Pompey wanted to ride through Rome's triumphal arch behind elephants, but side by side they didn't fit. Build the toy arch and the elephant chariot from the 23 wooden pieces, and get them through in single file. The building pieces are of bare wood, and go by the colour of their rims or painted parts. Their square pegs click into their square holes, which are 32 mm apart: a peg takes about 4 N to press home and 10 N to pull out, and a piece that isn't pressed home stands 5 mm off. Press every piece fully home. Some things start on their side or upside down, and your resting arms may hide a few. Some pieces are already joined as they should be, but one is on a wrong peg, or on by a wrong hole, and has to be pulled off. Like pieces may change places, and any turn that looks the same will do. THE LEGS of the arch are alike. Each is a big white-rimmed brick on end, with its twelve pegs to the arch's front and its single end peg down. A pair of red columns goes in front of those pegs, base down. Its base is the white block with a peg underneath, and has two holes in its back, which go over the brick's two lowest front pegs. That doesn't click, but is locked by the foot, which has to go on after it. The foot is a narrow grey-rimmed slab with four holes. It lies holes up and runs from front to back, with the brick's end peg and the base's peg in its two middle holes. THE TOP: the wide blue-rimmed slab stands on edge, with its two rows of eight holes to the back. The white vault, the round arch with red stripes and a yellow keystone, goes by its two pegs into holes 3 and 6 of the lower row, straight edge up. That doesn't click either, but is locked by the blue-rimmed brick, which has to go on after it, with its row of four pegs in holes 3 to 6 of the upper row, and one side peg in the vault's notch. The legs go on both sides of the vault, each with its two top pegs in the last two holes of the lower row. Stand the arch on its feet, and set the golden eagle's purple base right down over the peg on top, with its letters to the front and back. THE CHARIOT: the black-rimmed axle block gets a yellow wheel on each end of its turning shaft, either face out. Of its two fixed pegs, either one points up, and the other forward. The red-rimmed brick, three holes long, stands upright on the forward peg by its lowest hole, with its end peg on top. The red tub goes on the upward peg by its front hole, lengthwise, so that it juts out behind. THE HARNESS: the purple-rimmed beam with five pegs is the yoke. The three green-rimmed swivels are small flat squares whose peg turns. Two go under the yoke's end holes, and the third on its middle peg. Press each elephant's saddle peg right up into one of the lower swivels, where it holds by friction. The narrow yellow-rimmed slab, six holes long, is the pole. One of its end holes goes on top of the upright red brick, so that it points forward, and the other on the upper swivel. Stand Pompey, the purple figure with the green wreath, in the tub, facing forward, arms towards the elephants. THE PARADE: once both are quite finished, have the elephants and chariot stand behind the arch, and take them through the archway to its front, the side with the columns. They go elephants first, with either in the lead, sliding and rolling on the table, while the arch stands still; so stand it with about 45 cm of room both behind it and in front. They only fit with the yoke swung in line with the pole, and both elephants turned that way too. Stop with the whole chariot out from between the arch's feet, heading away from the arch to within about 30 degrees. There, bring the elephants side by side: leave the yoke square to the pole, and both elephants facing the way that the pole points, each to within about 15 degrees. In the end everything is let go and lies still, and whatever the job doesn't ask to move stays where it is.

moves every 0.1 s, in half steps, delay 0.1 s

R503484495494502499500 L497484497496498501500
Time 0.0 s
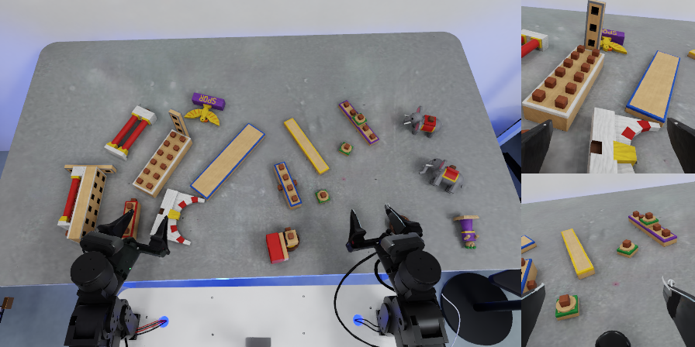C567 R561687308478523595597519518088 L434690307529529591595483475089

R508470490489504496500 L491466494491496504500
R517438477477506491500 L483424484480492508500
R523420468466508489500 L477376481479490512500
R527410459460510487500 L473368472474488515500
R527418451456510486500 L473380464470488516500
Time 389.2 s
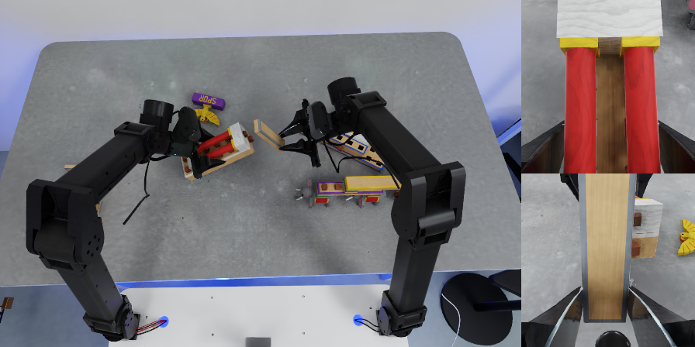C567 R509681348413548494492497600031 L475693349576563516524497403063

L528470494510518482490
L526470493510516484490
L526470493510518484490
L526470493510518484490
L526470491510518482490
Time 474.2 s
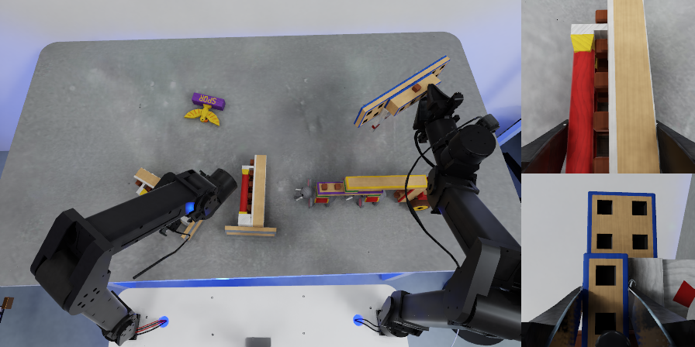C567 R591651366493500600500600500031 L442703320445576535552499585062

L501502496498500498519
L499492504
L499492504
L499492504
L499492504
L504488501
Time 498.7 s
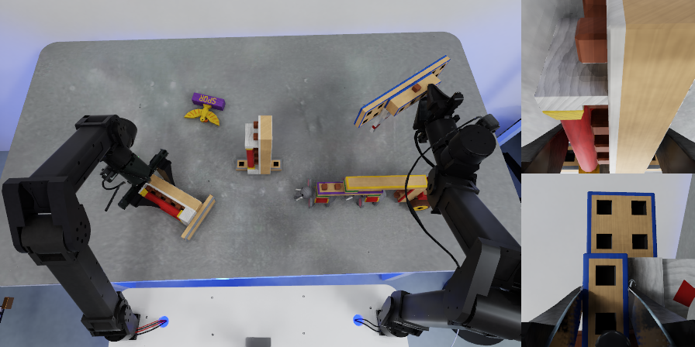C567 R591651366493500600500600500031 L439703322543586474552500585061

L500500500500500500460
L500490500
L500480500
L507450495501506504490
L516420491502510509490
L528424483504520517490
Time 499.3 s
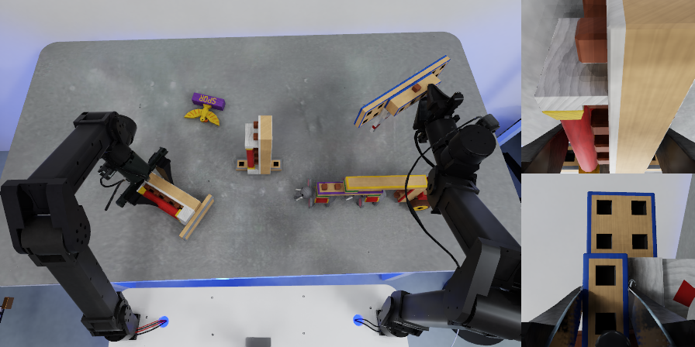C567 R591651366493500600500600500031 L439699322540588474554501584061

L534444477505526524490
L532466476506528528490
L529472480510526529490
L526478485515526528490
L525482487517526528490
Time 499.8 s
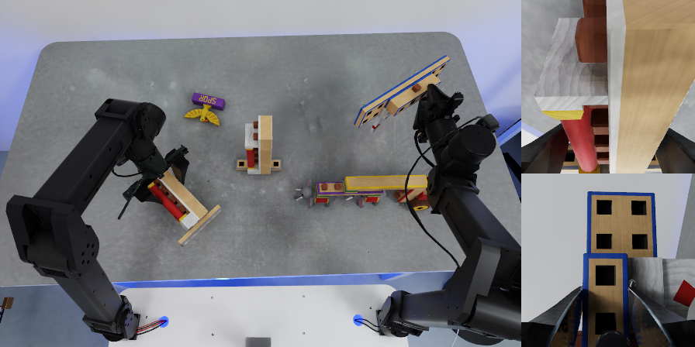C567 R591651366493500600500600500031 L446690318516595474571507570061

L527484489519526527490
L528486492521526527490
L528486494523524525490
L526488495525524526490
L526488495529524525490
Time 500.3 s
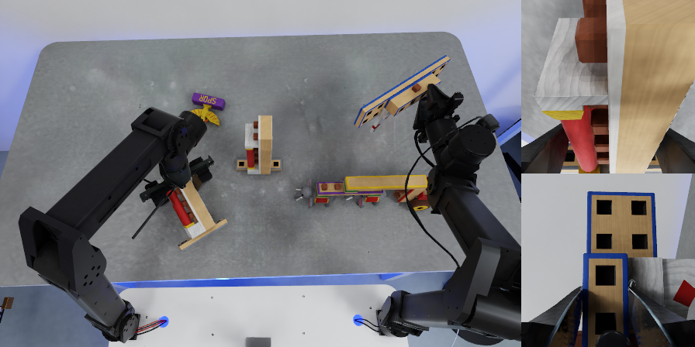C567 R591651366493500600500600500031 L454687315492599488583514554061

L527486498532524523490
L531482498532524521490
L530480502535524520490
L533478501537522518490
L535476501539522517490
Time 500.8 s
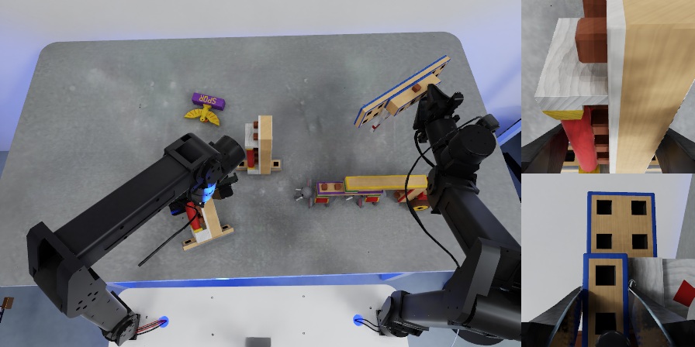C567 R591651366493500600500600500031 L463685313477597512591517538061

L537472500542522513490
L539470500545522512490
L541468499545520510490
L544466497548520506490
L545464491549520502490
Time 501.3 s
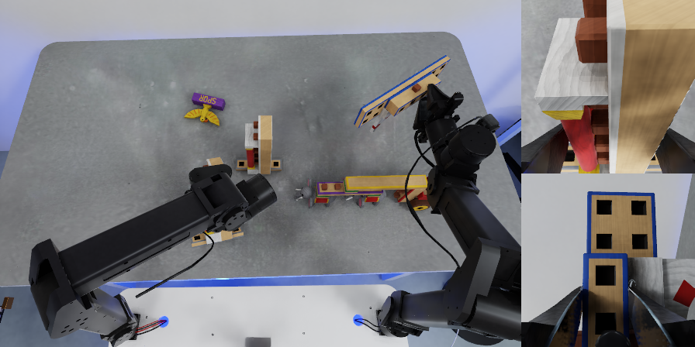C567 R591651366493500600500600500031 L474682308475587542596516523061

L545460489549520500490
L546462485550518496490
L547464483550518494490
L543470481547516492490
L536474483543514489490
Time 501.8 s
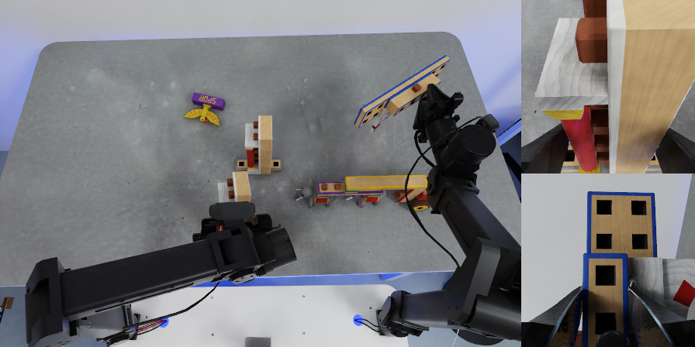C567 R591651366493500600500600500031 L485679301487572568599511508061

L527476487539510490490
L519482496533506491490
L514486501529502490490
L510490502524500491490
L507486504522500492490
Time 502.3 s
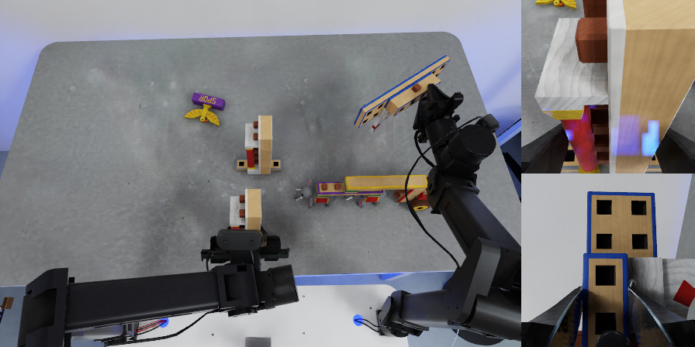C567 R591651366493500600500600500031 L490681295497561579600505500061

L507486506522500494490
L507486506520500494490
L507486506520500494490
L507486506520500494490
L504482509520498494490
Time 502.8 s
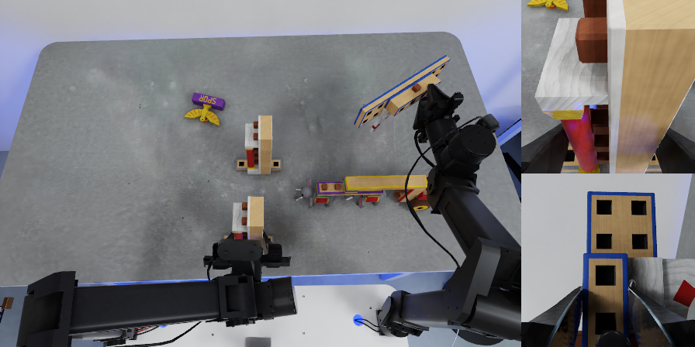C567 R591651366493500600500600500031 L492683293501558582600502497061

L502478511517498496490
L499476514517496497490
L499476514515496497490
L499476514515496497490
L499476512515496497490
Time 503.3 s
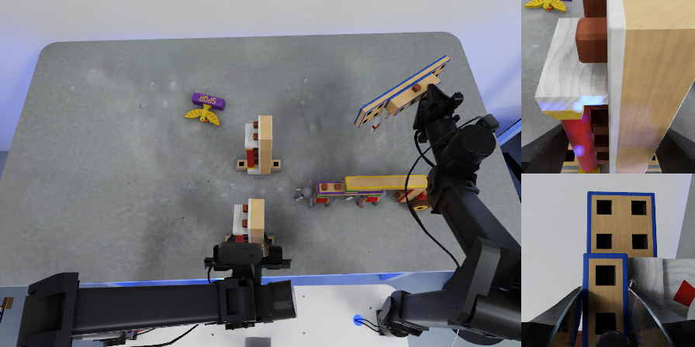C567 R591651366493500600500600500031 L492683293502556583600501497061

L500480510513498497490
L501486506509498498490
L502492502
L500496502
hold
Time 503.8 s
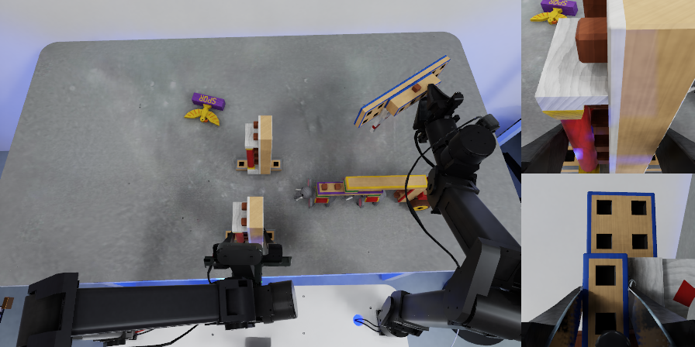C567 R591651366493500600500600500031 L492681294502551586600500498061

hold
L500510500
L500518498498500500490
L500524498
L499526496
L501524496496500501490
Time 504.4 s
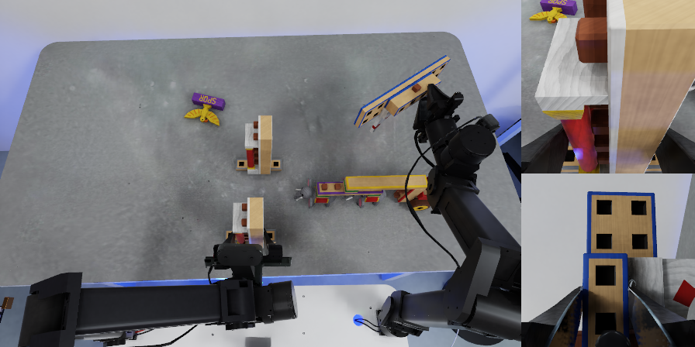C567 R591651366493500600500600500031 L492683294502550586600500498061

L501522496
L501520496
L499520496
L499520496
L499518496
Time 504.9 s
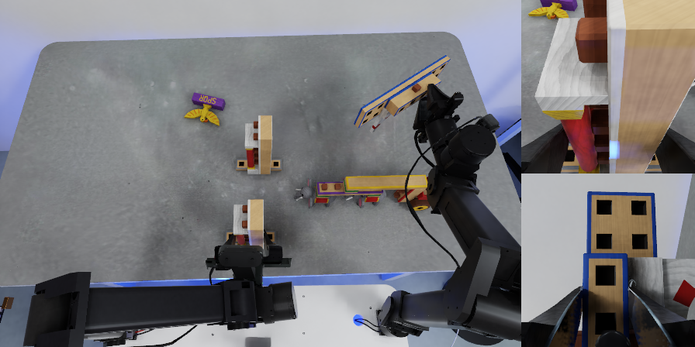C567 R591651366493500600500600500031 L493685294501550586600500499061

L499516496
L498512498
L500512498
L501512496
L499510496
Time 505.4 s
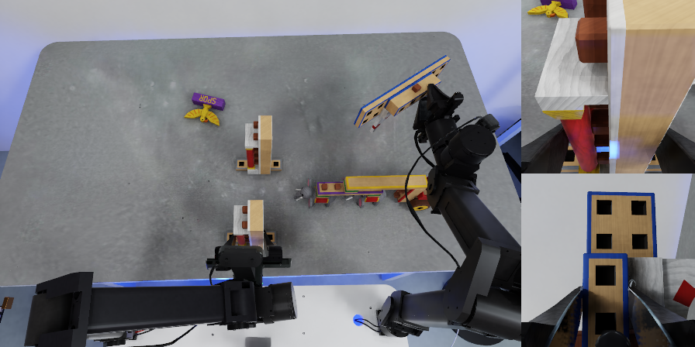C567 R591651366493500600500600500031 L493686294501550586600500499061

L498508498
L498506498
hold
L500502500498500500515
L500502500498500502515
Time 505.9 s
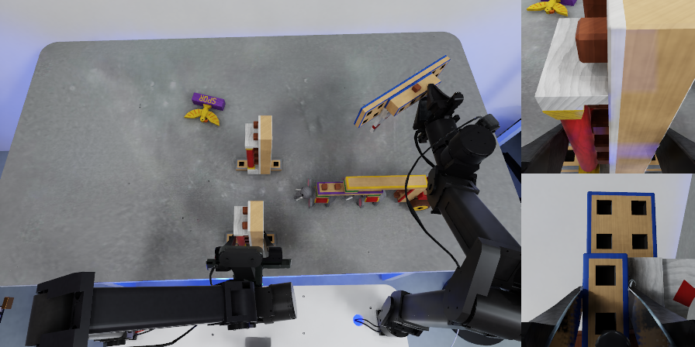C567 R591651366493500600500600500031 L493687294501551586600500498061

L500502498498500502513
L501506496
L501506496
L503506497
L502504498
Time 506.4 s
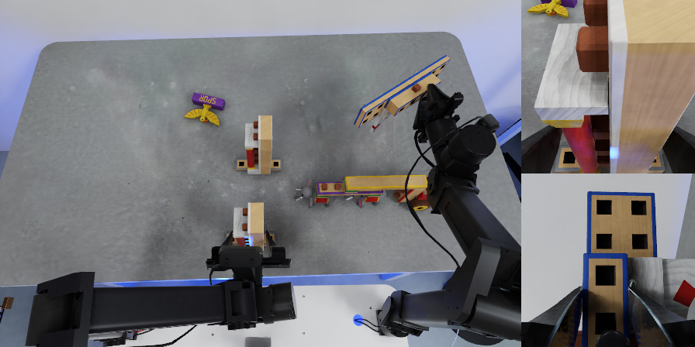C567 R591651366493500600500600500031 L492687294501551586600500498074

L500498490
L500492482
L498484469
L496478460
L494474454
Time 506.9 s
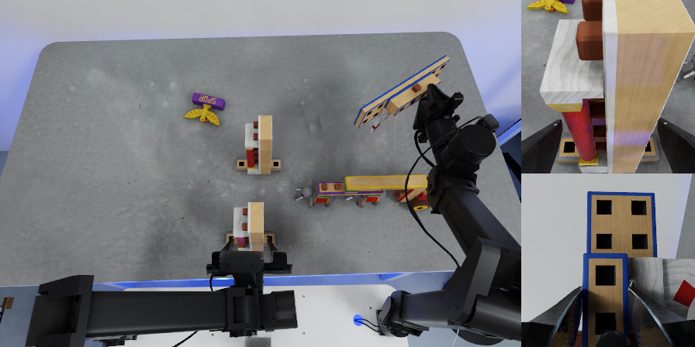C567 R591651366493500600500600500031 L493685290502553585600500498074

L494472454
L492470451
L492468451
L492480472
L491492492
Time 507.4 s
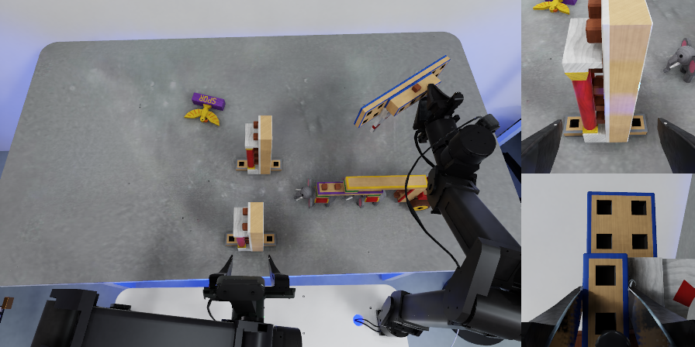C567 R591651366493500600500600500031 L493678278503552585600499497074

L494500501
hold
hold
hold
hold
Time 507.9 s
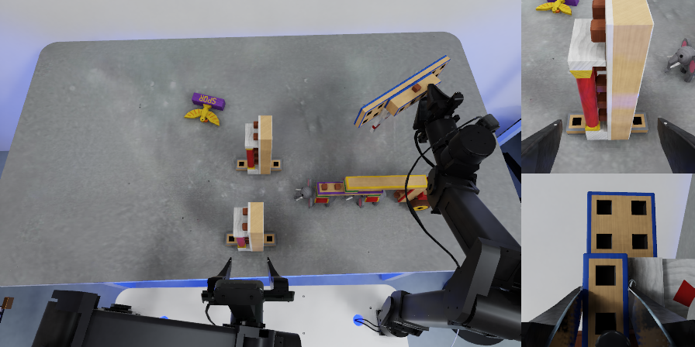C567 R591651366493500600500600500031 L493678278502552585600500498074

hold
hold
R481492504500494500490 L497486493496504501500
R463486509500490500490 L497470485490510500500
R441476510500486500490 L492452478486516499500
R431470508500482500490 L489446473485522501500
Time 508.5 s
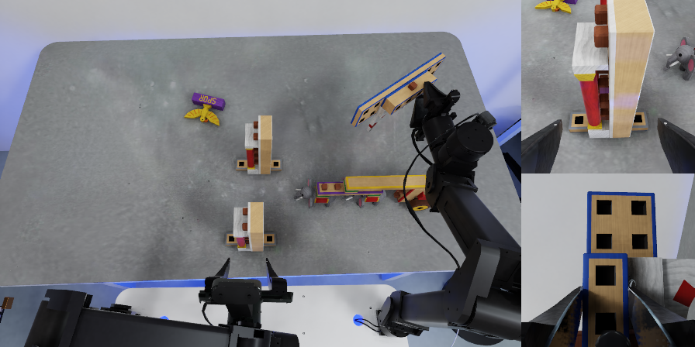C567 R587649367489500599500600500031 L492674276504555583600499495074

R429470507500482500490 L488446471485524503500
R452482506500488500490 L492462480489518502500
R450482504498488500490 L487468483487516503500
R442476502498486500490 L481466484485520503500
R428466501498484500490 L475456482483524503500
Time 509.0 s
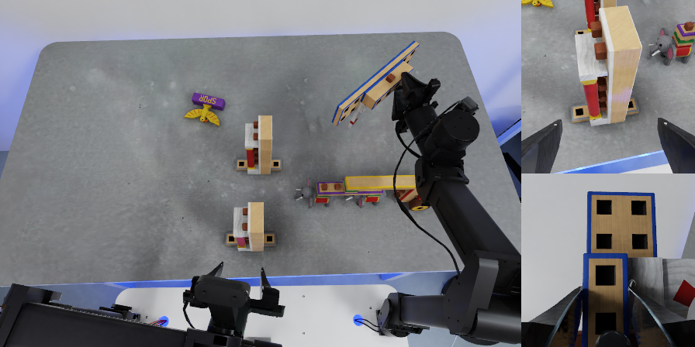C567 R572643369477500597499600500031 L489664271515564576598498482074

R447476499500488500490 L483468486489518502500
R449478497498488500490 L479480491489518506500
R446476497498488500490 L473484494484518507500
R432466494500484498490 L466480497482520506500
R450474493500488498490 L478486499487516505500
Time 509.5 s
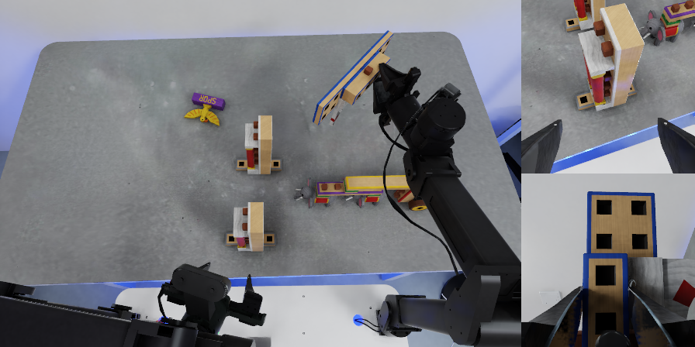C567 R557636369466500594499600500031 L483658269523573565595498469074

R451476492498488498490 L477496501487516505500
R443476490498486500490 L472502504483516504500
R429468487500482500490 L466504505480518506500
R449476489500486500490 L479506502485516505500
R450480485498488500490 L481512502485516503500
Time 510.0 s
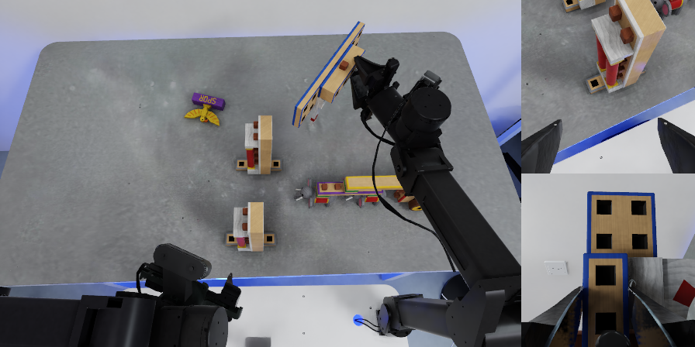C567 R543630366454499589499600500031 L475657270525582552591498460074

R442478484498486498490 L476516505481518502500
R429472479500482498490 L472518508479520502500
R450478483500486498490 L483512503486516499500
R451484481500488500490 L487514501487518495500
R443484478498486500490 L487516505486520491500
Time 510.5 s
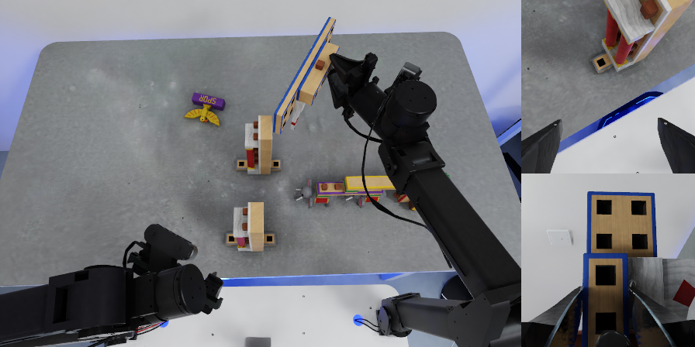C567 R530624362445499583499600500031 L469661272526589537588494452074

R428480472500482500490 L484516507484522488500
R447484479500486498490 L493510503490520490500
R450490477500486498490 L498508502493520484500
R445494472498486498490 L497508505496522481500
R430492465500482500490 L496508509497524477500
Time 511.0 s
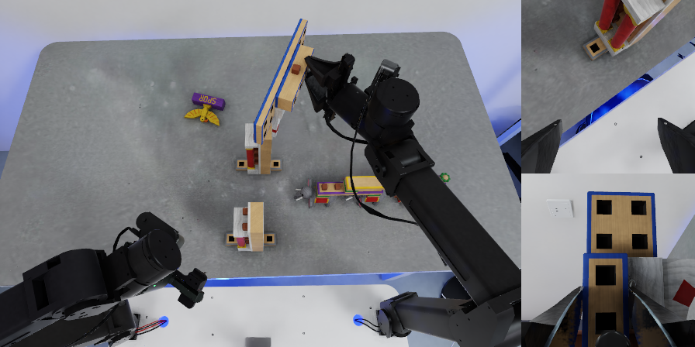C567 R517621357435500576499600500031 L464665273535591524581483444074

R451494473500486500490 L503504507500520482500
R452498473500486498490 L505500505507520479500
R447502468500486498490 L504496509509520475500
R432504457500482498490 L503494513512520472500
R451504469500486500490 L508492510511518478500
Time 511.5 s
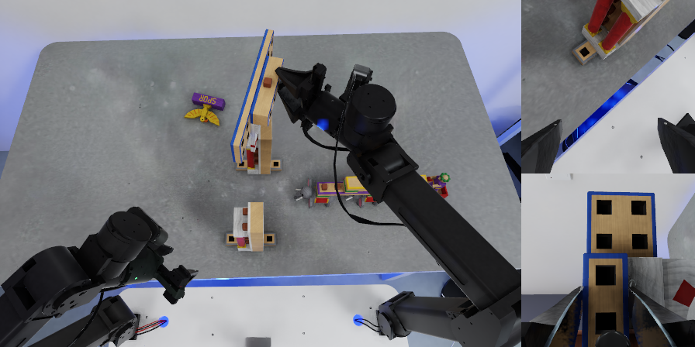C567 R503620349426500567499600500031 L461667275550585519572472437074

R457512470500486500490 L508492510514516481500
R452518467502486500490 L505490513519514477500
R438524454502482500490 L503490515521516476500
R454520466500486498490 L506488511519514479500
R463532472500490498490 L506486511522514482500
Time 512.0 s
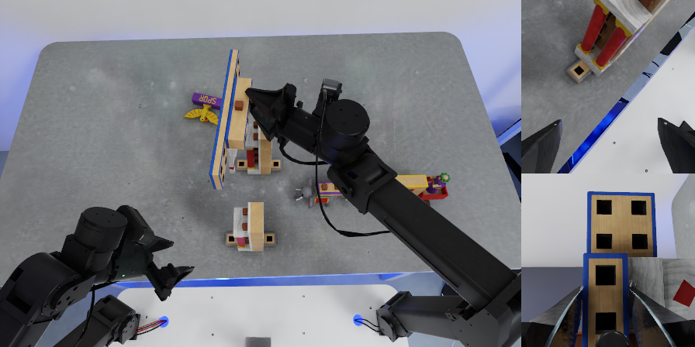C567 R490623339418499557499600500031 L460667278562576521563468430074

R465546474502490498490 L503486513527512481500
R456560468500488498490 L501484515529512480500
R468540477500490500490 L504486511522512484500
R486544487 L504484511526512485500
R497556493 L501482515534512483500
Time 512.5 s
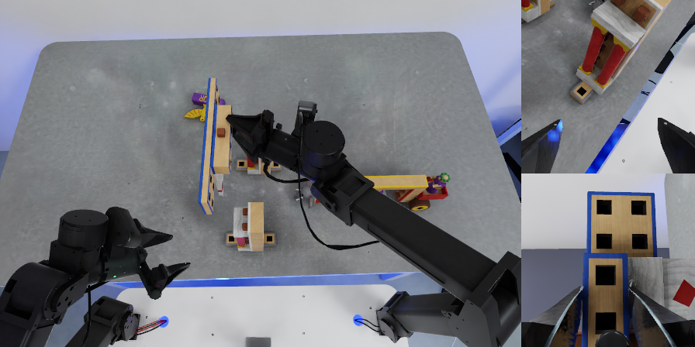C567 R482633333413500550500600499031 L459666280570566527557471423074

R497560497 L499482514532510482500
R499556496 L497480514538512484500
R503548495 L495478515544512485500
R505548495 L493478515548510488500
R507546495 L495478513545508491500
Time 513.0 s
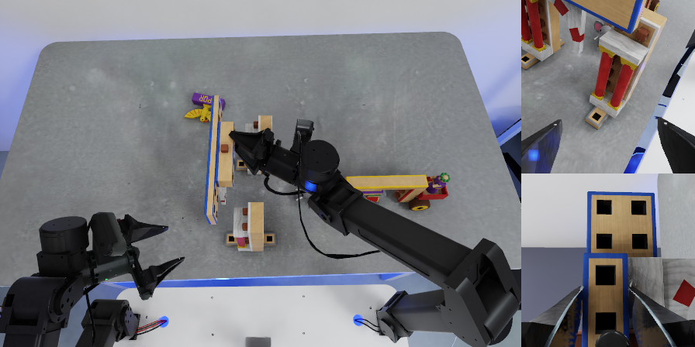C567 R483646332413500550500600499031 L456664284577550538552484416074

R505534495 L496480509539508492500
R505518497 L501484504528508496500
R504516499 L504488501517508497500
R506518499 L504490499511506498500
R507522497 L504492499509504498500
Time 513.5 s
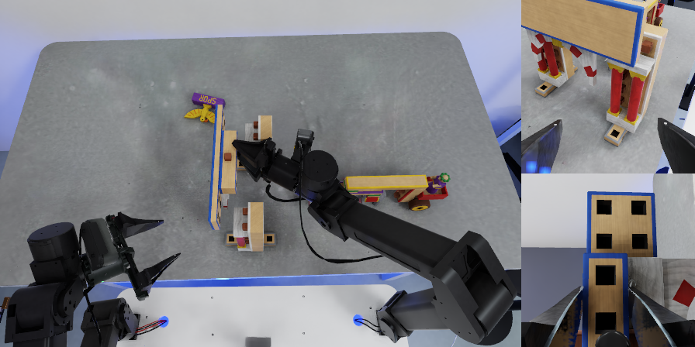C567 R484652331414499550499600500031 L455663286579541545550497414074

R505522497 L504492499507504497500
R505520497 L504492499507504497500
R505520497 L504494499
R505518497 L502496498
R502512498
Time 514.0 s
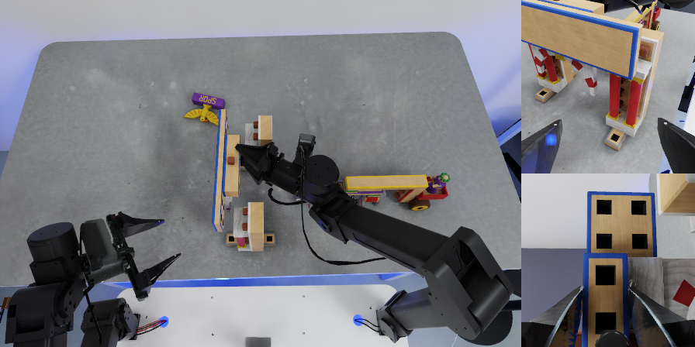C567 R485656331414499551499600500031 L455662286581539545549499413074

R500508498
R500506498
R500506498
R500506498
R500506498
R500504498
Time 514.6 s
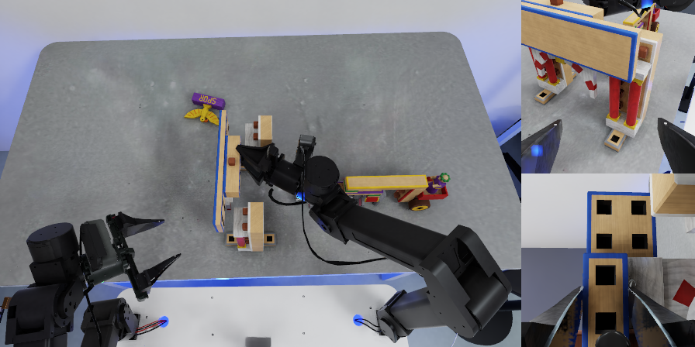C567 R485656331414499550499600500031 L455661286581539545549499413074

hold
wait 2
R505502497500500498490
R509502494501500496490
R515502495
R519502498
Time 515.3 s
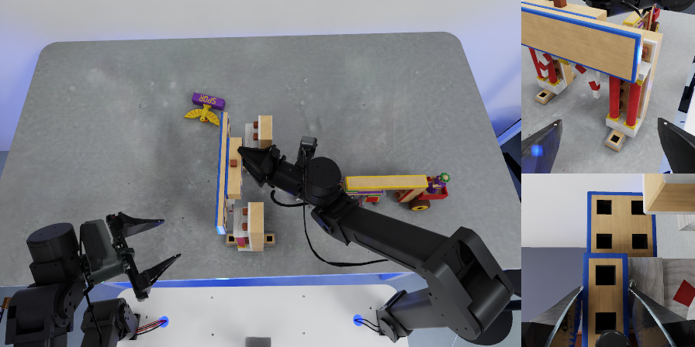C567 R486657330413500550500600500031 L456661286581538545549499413074

R520504500
R520502500
R513500499
R511500498
R511502496
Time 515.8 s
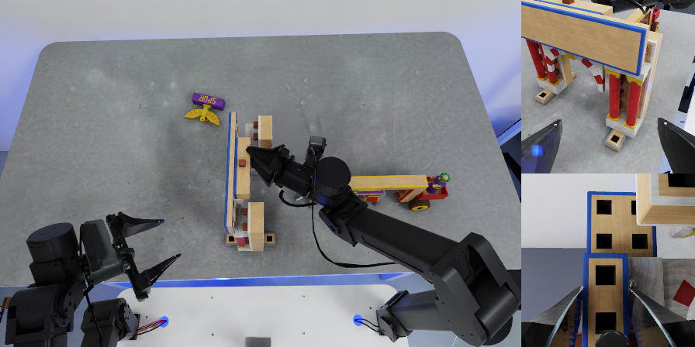C567 R491657330414500550500600500031 L456661286581538545549499413074

R513502499
R511500498
R509502496
R503502495
R501500494
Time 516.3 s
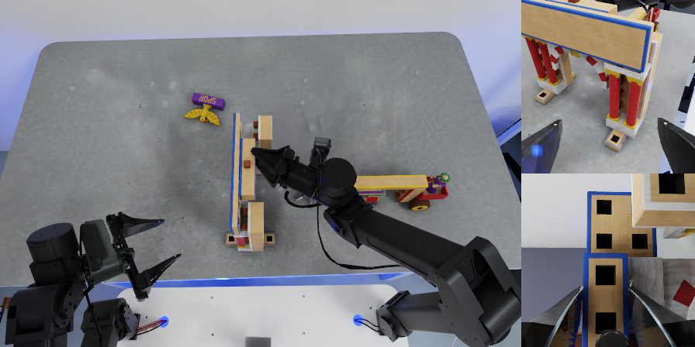C567 R493657330414500550500600500031 L456661286581538545549499413074

R499498496
hold
hold
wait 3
R504502499
R506500499
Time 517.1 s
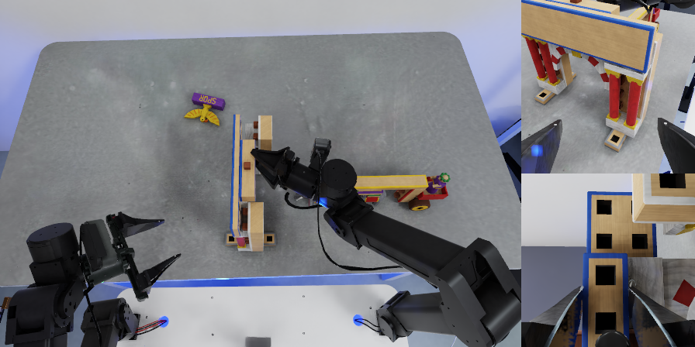C567 R493657329413500550500600500031 L456661286581538545549499413074

R508500500
R508500500
R506502499
R506500499
R504500499
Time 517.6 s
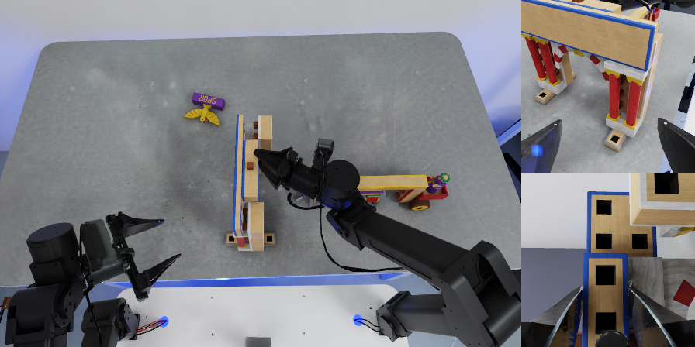C567 R494658329414501551501600500031 L456661286581538545549499413074

R504500499
R502500498
R503500497
R503498497
hold
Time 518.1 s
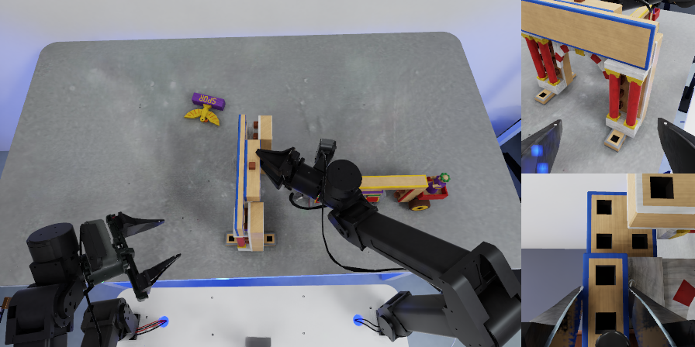C567 R495658329414501551501600500031 L456661286581538545549499413074

hold
hold
hold
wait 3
L503494497501504506500
L504486493501506513500
